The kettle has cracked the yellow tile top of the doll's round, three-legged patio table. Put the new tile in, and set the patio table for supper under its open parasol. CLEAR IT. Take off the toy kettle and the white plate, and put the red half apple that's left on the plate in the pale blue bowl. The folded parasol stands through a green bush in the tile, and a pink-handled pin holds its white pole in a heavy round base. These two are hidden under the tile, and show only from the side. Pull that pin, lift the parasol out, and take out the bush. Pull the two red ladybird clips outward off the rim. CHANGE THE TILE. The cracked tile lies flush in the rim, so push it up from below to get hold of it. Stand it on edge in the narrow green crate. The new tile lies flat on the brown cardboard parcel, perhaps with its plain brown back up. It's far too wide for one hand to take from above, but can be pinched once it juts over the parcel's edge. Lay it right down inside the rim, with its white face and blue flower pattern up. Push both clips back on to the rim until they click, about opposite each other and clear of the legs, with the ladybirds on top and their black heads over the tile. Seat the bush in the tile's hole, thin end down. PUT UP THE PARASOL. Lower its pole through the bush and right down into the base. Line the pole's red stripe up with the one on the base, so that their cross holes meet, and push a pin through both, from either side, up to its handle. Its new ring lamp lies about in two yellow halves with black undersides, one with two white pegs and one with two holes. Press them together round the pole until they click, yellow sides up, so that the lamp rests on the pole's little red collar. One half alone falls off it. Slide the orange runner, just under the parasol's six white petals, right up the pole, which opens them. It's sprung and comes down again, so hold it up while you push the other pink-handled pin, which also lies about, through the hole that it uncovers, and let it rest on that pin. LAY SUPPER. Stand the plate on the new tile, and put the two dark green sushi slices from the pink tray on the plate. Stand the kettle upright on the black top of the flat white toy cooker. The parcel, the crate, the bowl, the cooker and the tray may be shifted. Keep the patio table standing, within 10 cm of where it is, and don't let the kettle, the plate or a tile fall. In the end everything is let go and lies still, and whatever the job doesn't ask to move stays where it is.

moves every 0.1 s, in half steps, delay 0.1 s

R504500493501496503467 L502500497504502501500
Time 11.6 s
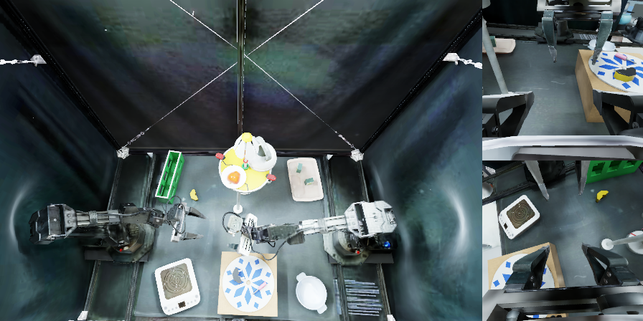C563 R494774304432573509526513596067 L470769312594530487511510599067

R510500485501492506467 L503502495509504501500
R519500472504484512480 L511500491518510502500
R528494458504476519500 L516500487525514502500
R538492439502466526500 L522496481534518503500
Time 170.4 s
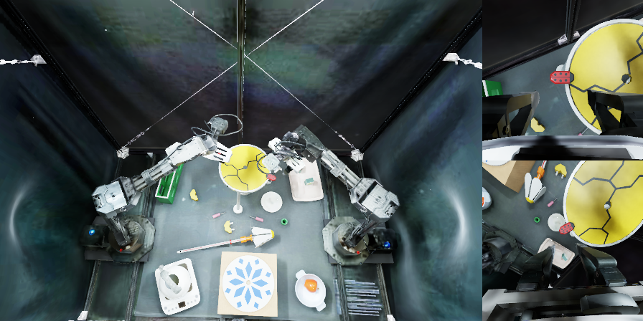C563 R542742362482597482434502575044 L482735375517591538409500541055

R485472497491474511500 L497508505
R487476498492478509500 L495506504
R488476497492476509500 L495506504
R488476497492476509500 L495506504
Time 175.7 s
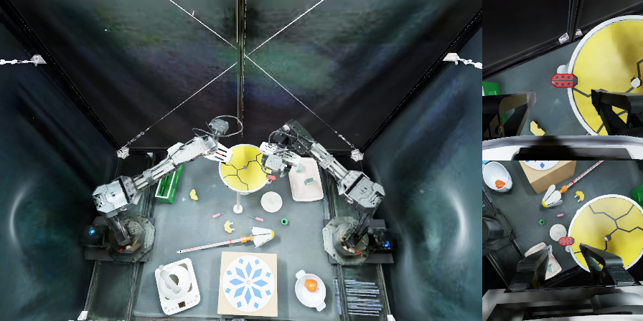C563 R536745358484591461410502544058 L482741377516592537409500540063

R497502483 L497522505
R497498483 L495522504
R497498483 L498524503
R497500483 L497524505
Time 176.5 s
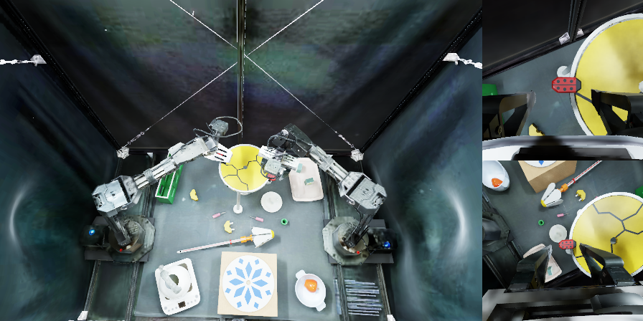C563 R536749357484591461410502544058 L482745379516592537408500540063

R499498487 L497524505
R496498488 L496526502
R499496487 L496524502
R498494489 L497524501
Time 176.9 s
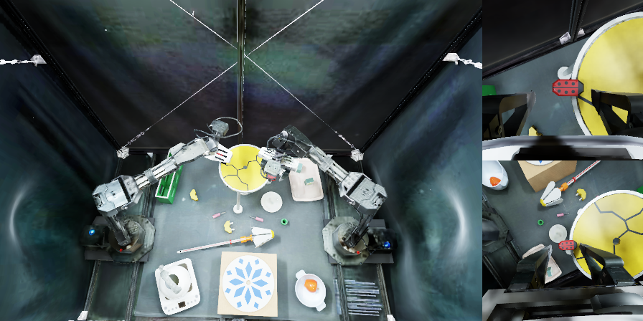C563 R536751357484591461410502544058 L482748380516592537409500540063

R498494489 L497526501
R498492489 L496520502
R496492488 L497520501
R496490488 L497524498
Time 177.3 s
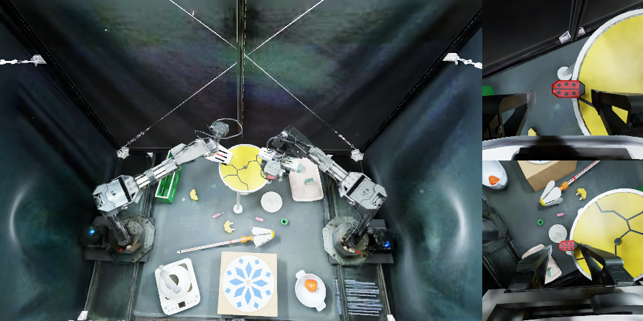C563 R536752357484591461410502543058 L482750381516592537409500541063

R497490491 L497522498
R498490489 L496520499
R498488489 L494522501501500503500
R498488489 L494522501
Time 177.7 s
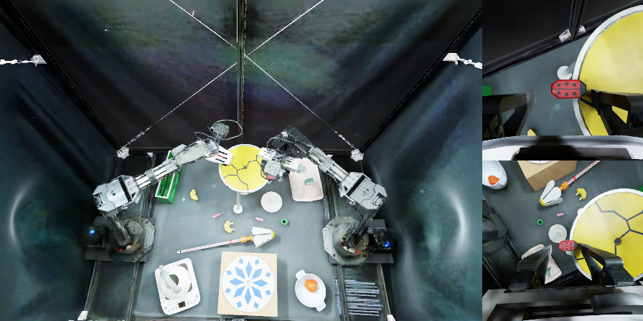C563 R536752357483591462410502543058 L483752381517592536409500541063

R500500500500500500500 L500500500500500500500
L500500500
hold
hold
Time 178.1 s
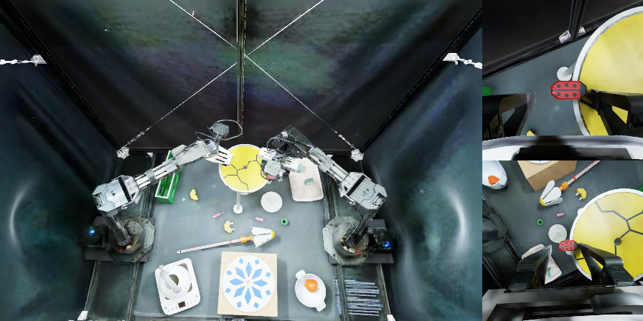C563 R536752357484591462410502543058 L483752381517591537409501541063

hold
hold
R500498500500500500460 L499502502500500500460
R500498500500500500460 L500502500501500498460
R499500497500500500460 L500502500501500498460
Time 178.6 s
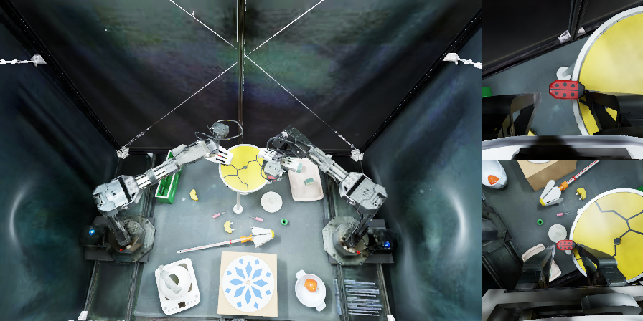C563 R536752357484591462410502543043 L483752381517591537409501541045

R500500500500500500461 L497502501502500501461
R500498500500500500461 L497500501502500501461
R499498497500500500461 L497502501502500501461
L496502499
